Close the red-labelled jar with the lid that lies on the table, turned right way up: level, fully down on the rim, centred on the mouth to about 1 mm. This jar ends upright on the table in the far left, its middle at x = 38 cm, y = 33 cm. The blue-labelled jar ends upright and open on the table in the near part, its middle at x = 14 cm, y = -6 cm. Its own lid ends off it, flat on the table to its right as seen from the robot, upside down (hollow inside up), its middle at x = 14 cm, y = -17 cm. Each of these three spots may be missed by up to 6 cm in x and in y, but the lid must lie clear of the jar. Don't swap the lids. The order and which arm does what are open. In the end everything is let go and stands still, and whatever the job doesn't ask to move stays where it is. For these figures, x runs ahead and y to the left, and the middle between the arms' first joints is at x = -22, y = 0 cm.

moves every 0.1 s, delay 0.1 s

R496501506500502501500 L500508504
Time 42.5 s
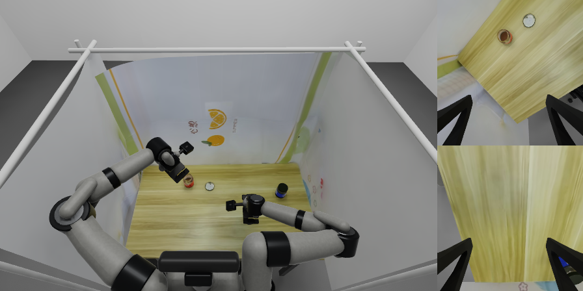C551 R537758356501600501501499600090e591671304 L455700380501595531573521435089e410638306

R492504511501503502500 L499515508500500498500
R481508522501506505500 L499532516500501496500
R474513526500509507500 L498545521499501495500e502512516
R468514533501510509500e484529529 L499554524498501495500e505516521
R466515532500510509500e482530528 L500553525498501495500
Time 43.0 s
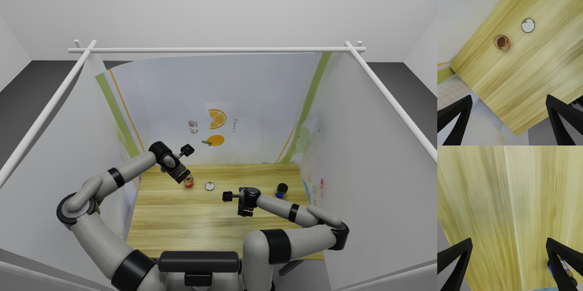C551 R530759368494600505512496599090e588678311 L455714387506595530573516434089e409643311

R466513536501510509500 L504550529500501494500
R465511538502510509500 L501557525499501494500
R465515532500510509500 L501557524498502494500
R465516531500510509500 L500556524498501494500
R464515533501510509495 L501556525499501494500
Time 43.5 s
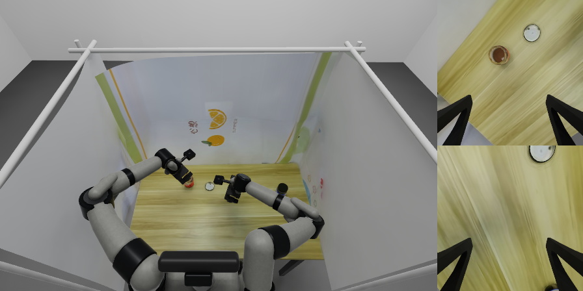C551 R516763388481598511530495595090e578694324 L456740401515594529572509432089e412657323

R465515533500510509495 L503555525499502494500
R466514532500510509500 L503553523499502495500
R467512531501509508500 L503551522499501495500
R475510523501506506500 L503538516499501495500
R481508515501504504500 L502527510499501497500
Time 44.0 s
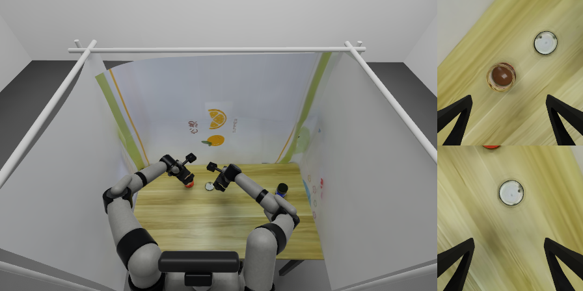C551 R501768406469594517547499588084e564707332 L457765413524593527571502430089e418673333

R492506507501503502500 L501513505
R497505501 L500502504
R500505499 L499498503
R500503500 L499499502
R500503500 L499499502
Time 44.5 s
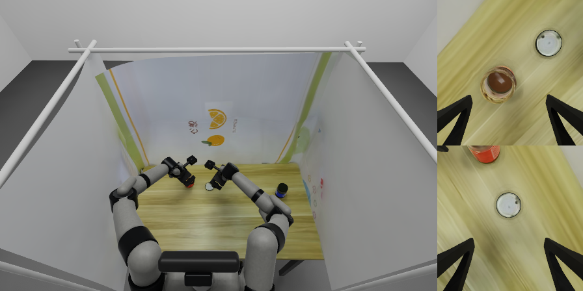C551 R498770409467593519550500587084e560709333 L458771414526593525571499429089e420678335

R500502500 L498499502
R500502500 L498499501
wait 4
L498502504
L495505508
L494514512
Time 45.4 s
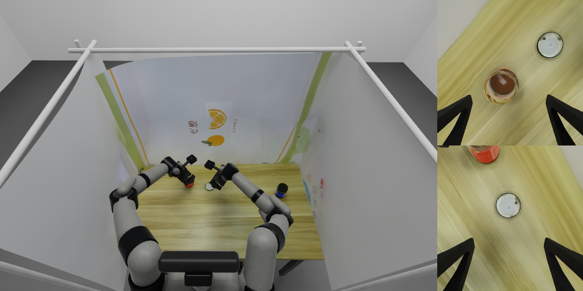C551 R498770409467592519550500587084e560710333 L457770416526593527571500429089e421679335

L500523510
L504531504
L506532501
L505528499
L504525498
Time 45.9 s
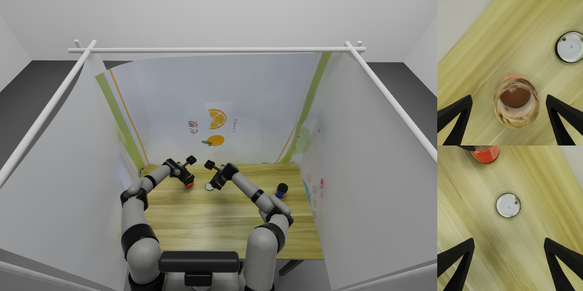C551 R498770409467592519550500587084e560710333 L456781421526593527571501429089e427685338

L503519498
L502514498
L502507499499500499461
L501502500499500499461
L500500500500499500476
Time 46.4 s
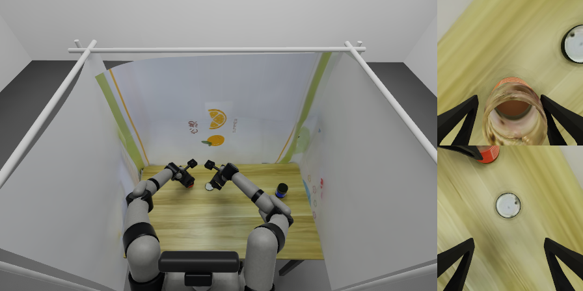C551 R498770409467592519550500587084e560710333 L457787420527593526571500429066e430690339

L500501500500499501494
L499501499500500500493
L500501499500500500493
L499496499
L499491499
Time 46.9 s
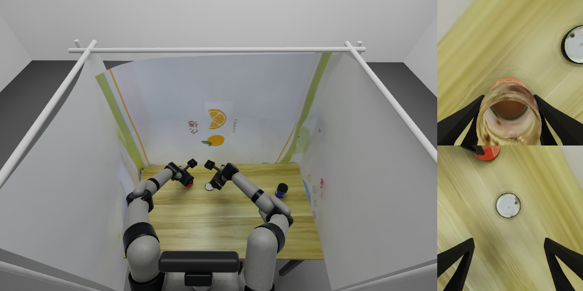C551 R498770409467592519550500587084e559710333 L457787420527593526571500429058e429690339

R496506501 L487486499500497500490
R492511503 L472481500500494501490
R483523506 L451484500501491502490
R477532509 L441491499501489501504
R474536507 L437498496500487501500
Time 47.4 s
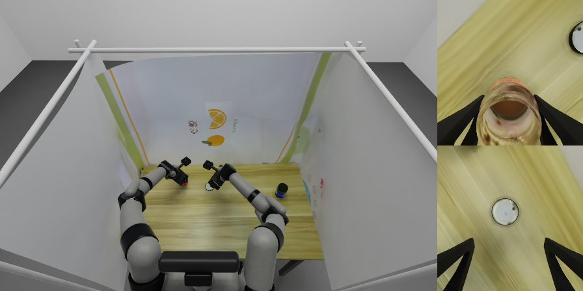C551 R495776412468592520551499586084e554712334 L446782419525593528576499435058e423686337

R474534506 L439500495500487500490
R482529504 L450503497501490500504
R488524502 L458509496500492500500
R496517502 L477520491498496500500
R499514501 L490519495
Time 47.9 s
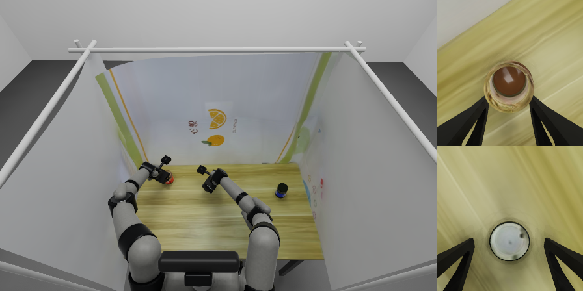C551 R486792415467592519550500587084e541716336 L421782420519592533586500449049e417685334

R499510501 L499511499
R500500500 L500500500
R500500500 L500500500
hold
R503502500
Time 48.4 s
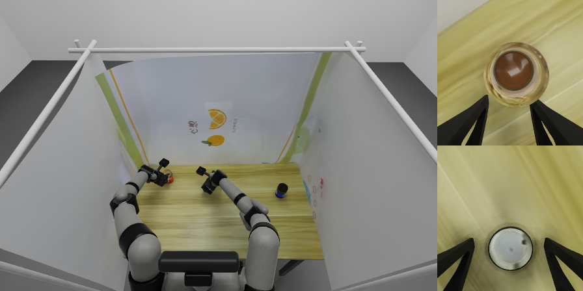C551 R485794415467592519550500587084e539717336 L420786419519593533587500450049e418688334

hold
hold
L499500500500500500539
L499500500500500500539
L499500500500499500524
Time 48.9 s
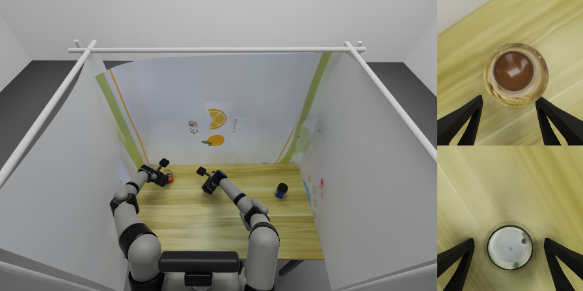C551 R486795415467592519550500587084e539717336 L420786419519593533586500450073e418688334

L500500500500499500505
hold
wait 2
R500501500 L502500502
L503501504501500500500
R500502500 L508502509503500498500
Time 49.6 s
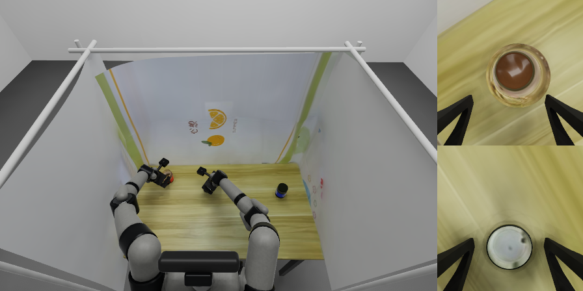C551 R486795415467593519550500587084e539717336 L419786419519592533587500450087e418688334

R501502501 L511503512504500498500
R501503500 L512504513505501498500
R500502500 L512503514505501498500
L508503510503500498500
L506503507
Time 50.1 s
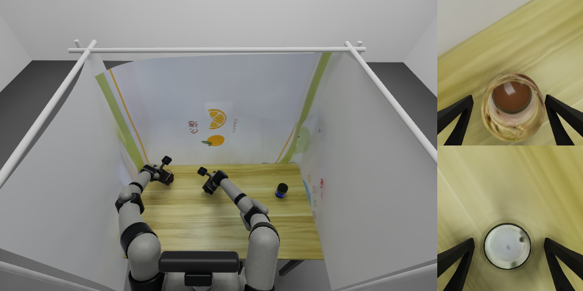C551 R487796415467592519550500586084e539717336 L424787425523589540587500450087e421691336

L504502503
L504501501
L502501500501501500461
L502501500501501500461
L502501500500500500475
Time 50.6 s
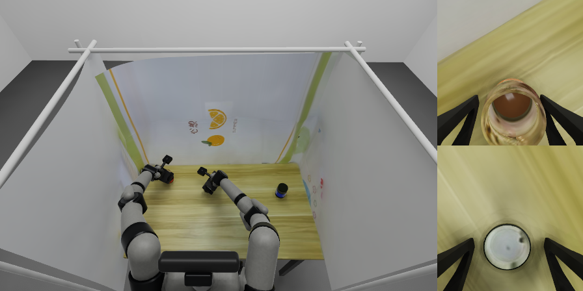C551 R486796416467592519550500587084e539717336 L425787427523588541587500450065e423692337

L501501499500500500492
L500501499500500500492
L501501499500500500492
L500498499
L500496499
L496492495
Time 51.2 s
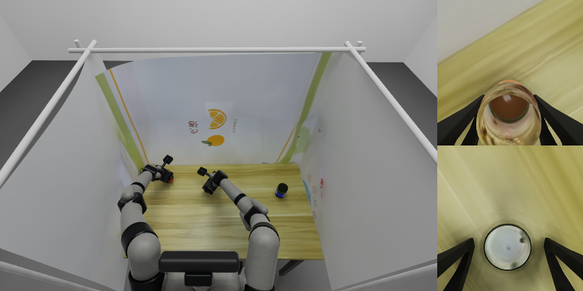C551 R486796415467592519550500587084e539717336 L426787427524588541587500450057e422692336

L492491490
L485493485
L480494485
L484498490
L490500495
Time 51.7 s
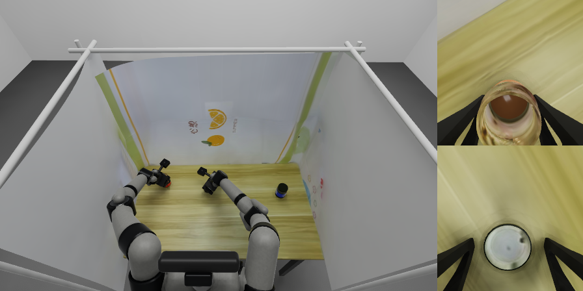C551 R486796415467592519550500587084e539717336 L421787420524589539587499450057e415689332

L497502499
L502504501
L501502502
L502503501
L501503500
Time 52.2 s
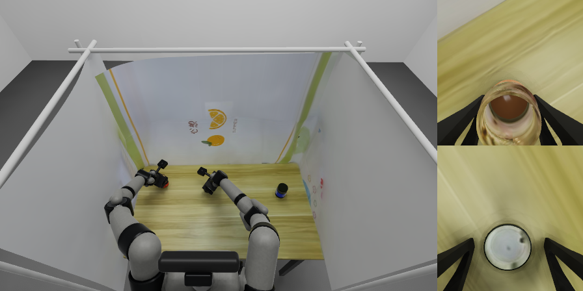C551 R486796415467592519550500587084e539717336 L419787419523588541587500450057e413689331

L501502500
L501503499
L501503500
L501502499
L501502499
hold
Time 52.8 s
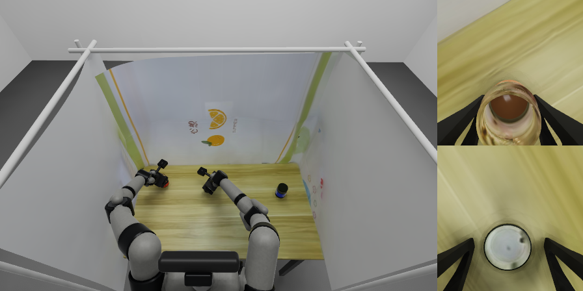C551 R486796415467592519550500587084e539717336 L420787420523588541587500451057e414690331

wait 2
R500500500499500499465 L500501499500500500530
R500500500499500499465 L500501499500500500530
R500500499500500500480 L500500500500500500521
R501500499500500500494 L499496503
R501500499500500500494 L500496502
